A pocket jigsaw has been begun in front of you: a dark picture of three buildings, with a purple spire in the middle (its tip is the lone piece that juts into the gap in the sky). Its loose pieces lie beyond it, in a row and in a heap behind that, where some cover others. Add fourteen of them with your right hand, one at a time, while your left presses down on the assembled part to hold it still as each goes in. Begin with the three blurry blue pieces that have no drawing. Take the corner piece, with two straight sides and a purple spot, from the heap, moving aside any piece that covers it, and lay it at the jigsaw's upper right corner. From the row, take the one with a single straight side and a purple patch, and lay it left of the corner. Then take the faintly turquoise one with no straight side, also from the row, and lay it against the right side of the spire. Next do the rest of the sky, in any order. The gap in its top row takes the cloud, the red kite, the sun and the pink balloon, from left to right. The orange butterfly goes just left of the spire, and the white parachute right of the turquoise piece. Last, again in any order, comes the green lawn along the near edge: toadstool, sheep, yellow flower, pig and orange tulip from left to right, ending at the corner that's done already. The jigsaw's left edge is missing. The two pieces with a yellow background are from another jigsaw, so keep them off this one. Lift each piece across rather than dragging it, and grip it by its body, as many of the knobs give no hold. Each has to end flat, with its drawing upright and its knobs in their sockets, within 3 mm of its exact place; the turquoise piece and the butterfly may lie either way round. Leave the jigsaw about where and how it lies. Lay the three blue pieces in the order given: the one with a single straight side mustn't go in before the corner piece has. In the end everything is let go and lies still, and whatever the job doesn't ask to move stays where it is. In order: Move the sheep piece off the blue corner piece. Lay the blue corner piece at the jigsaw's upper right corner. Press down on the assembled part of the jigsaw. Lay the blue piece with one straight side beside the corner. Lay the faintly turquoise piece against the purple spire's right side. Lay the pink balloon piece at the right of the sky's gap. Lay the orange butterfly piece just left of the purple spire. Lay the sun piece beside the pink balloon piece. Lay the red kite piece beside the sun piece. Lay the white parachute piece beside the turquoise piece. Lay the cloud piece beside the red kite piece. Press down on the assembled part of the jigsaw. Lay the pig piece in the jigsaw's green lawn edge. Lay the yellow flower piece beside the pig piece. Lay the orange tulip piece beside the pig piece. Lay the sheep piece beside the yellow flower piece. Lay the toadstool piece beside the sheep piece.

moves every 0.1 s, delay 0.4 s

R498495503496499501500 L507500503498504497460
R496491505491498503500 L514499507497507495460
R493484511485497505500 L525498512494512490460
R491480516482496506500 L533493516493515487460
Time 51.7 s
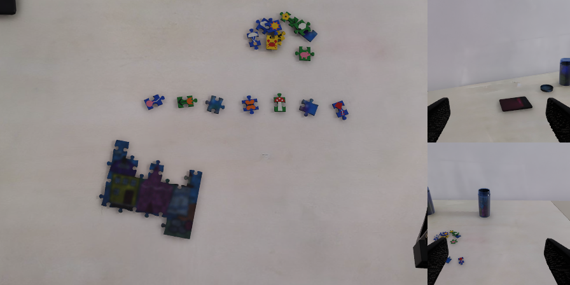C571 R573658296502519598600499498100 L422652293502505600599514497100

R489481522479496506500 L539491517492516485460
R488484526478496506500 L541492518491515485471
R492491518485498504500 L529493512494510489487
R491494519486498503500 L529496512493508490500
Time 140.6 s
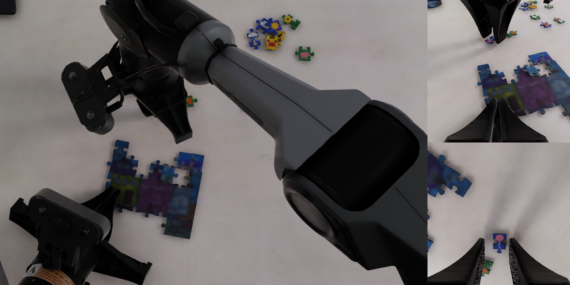C571 R492708330503600500457501590024 L481707301537550578590501456002

hold
R500501501
R500503501
R501506501
R501510500
R501509499
R501507498
R502505498
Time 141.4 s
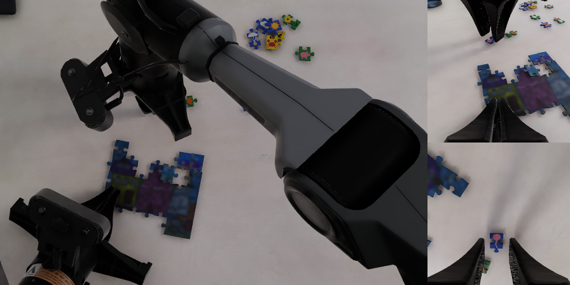C571 R492707331502600500457501590024 L481707301537550578590501456002

R502504497
R502504497
R502504498
R501503498
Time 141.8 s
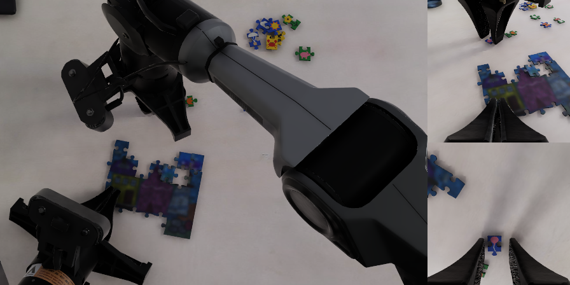C571 R491709331501600500457500590024 L481707301537550578590501456002

R501502499
hold
hold
R500502499500500500485
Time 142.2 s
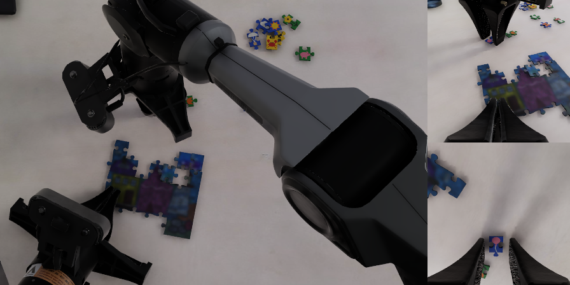C571 R492709331502600500457501590024 L481707301537550578590501456002

R500502499500500500485
R501501498499500500494
R502501498
R502501498
R501501498
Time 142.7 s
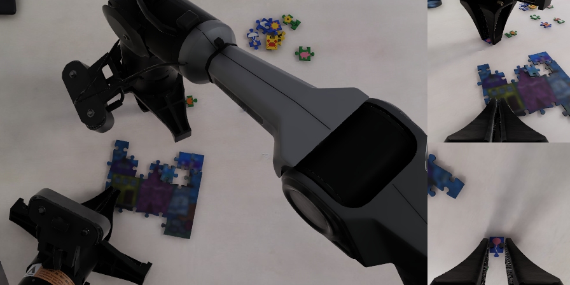C571 R491709331501600501457500590014 L481707301537550578590501456002

R501499499
R501496499
R501490499
R501485499
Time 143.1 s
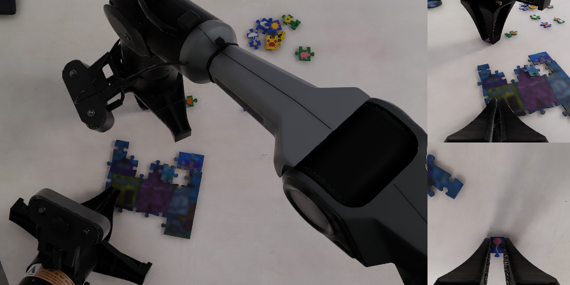C571 R491709331501600500457500590012 L481707301537550578590501456002

R500485499500523500500
R499486501501546501500
R497487504502564502500
R496487504502569502500
R496488505502571502500
R496488505502571501500
R496488506503571501500
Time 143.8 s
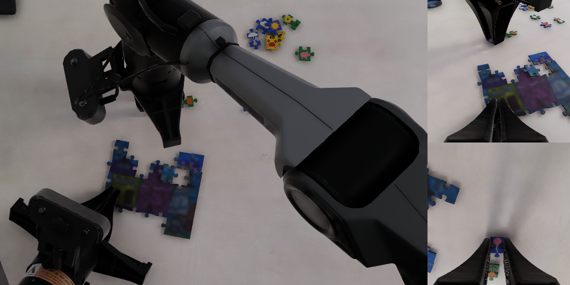C571 R493709330502600498485503599012 L481707301537550578590501456002

R496489506503571501500
R498485501503554500500
R499480496504537499500
R503479484503525499500
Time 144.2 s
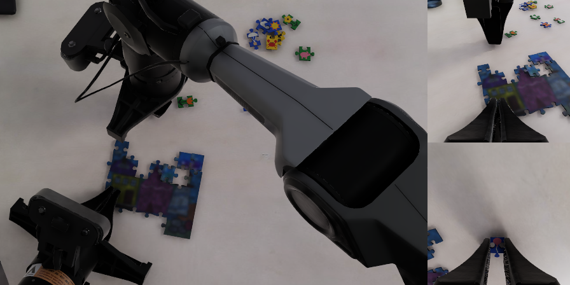C571 R492708329501600497561502579012 L481707301537550578590501456002

R506480474502520499500
R504485480502513500500
R503489483504512501500
R501491486505511502500
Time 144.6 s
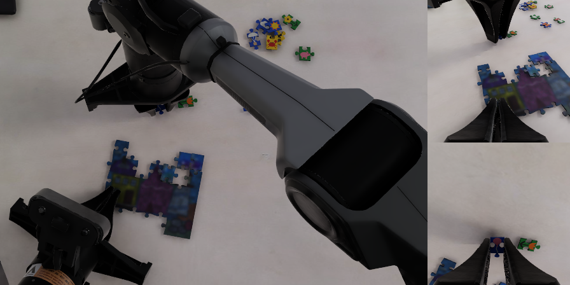C571 R493707328502600497595499531012 L481707301537550578590501456002

R501492486505512502500
R499492491505509502500
R498493494505510503500
R498495497504511503500
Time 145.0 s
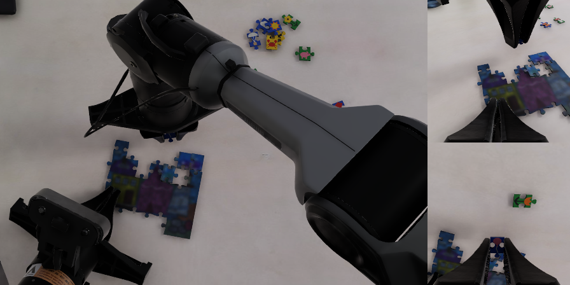C571 R497704318505600495599496515012 L481707301537550578590501456002

R498496498504512503500
R496494501504508502500
R494495503504508503500
R494497505504508503500
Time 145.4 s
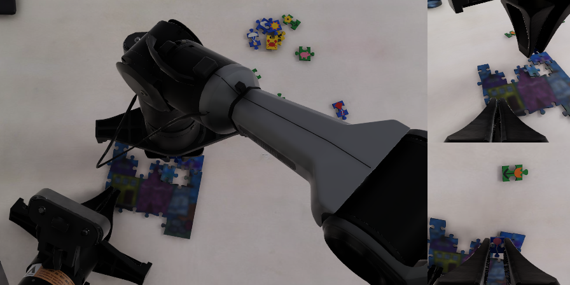C571 R499705313504600496600496503012 L481707301537550578590501456002

R494499505504509503500
R494500505503510503500
R494498505503507502500
R494496505503504502500
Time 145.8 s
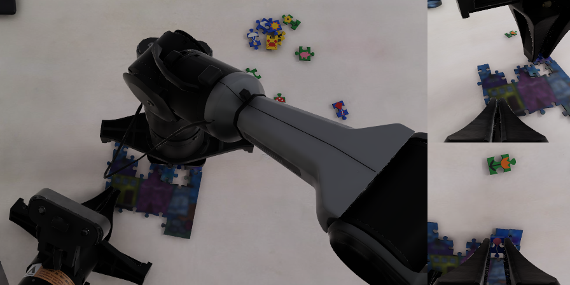C571 R500706311504600496600496492013 L481707301537550578590501456002

R495496505503501501500
R495496504
R495496504
R495496504
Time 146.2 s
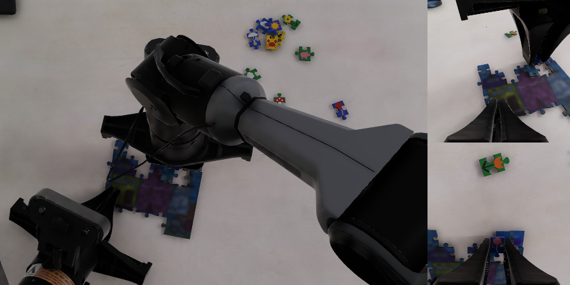C571 R500707311503600498599497484013 L481707301537550578590501456002

R496496505
R497496505
R497496504
R497497503
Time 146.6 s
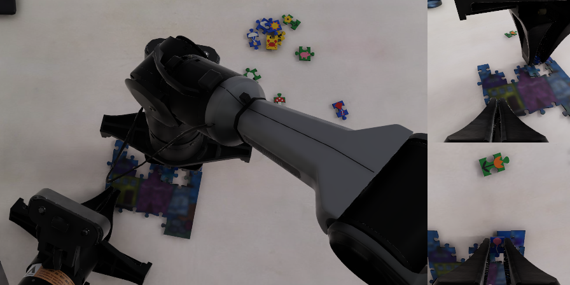C571 R499707311502600498598497483013 L481707301537550578590501456002

R498498502
hold
hold
hold
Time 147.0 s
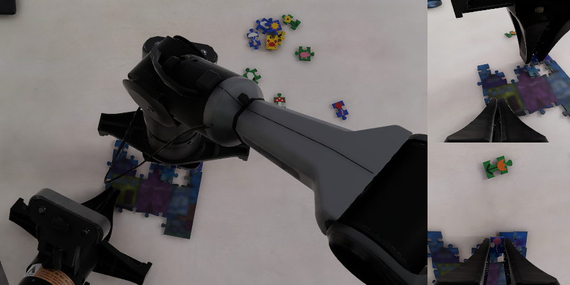C571 R499707312502600499598498483013 L481707301537550578590501456002

hold
R500501500
R500501500
R499503499499500501500
R499504499
R499504499
R499505498
R500505498
R500506498
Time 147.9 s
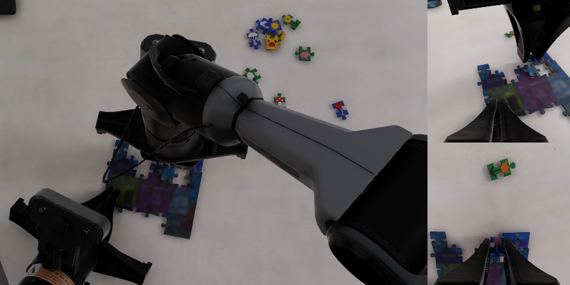C571 R498707313501600500599499483013 L481707301537550578590501456002

R500505497
R500505497
R500505497
R500505497
